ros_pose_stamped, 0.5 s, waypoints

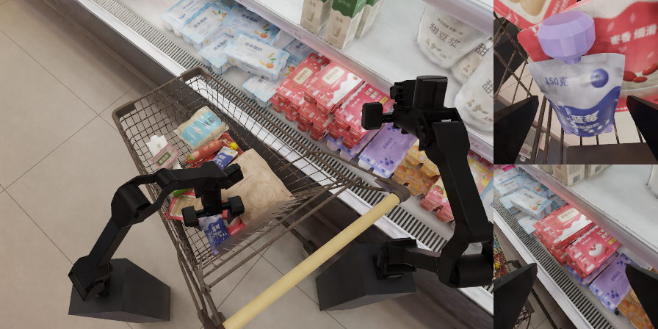R 355 -393 457, 75 3 -66, 3 -100 -1, 86. L 177 84 100, -35 2 -94, 22 -97 -10, 86. Camera -151 3 1206, 44 -3 -90, -6 -100 0
right_pose: {position: {x: 0.3545, y: -0.3926, z: 0.4566}, orientation: {x: -0.910, y: -0.014, z: -0.414, w: 0.009}}
right_gripper: {position: 0.0860}
left_pose: {position: {x: 0.1768, y: 0.0842, z: 0.1000}, orientation: {x: -0.977, y: -0.115, z: 0.175, w: 0.030}}
left_gripper: {position: 0.0858}

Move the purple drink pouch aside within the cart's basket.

right_pose: {position: {x: 0.3545, y: -0.3925, z: 0.4568}, orientation: {x: -0.910, y: -0.014, z: -0.414, w: 0.009}}
left_pose: {position: {x: 0.1728, y: 0.0844, z: 0.0897}, orientation: {x: -0.977, y: -0.116, z: 0.176, w: 0.031}}
left_gripper: {position: 0.0856}
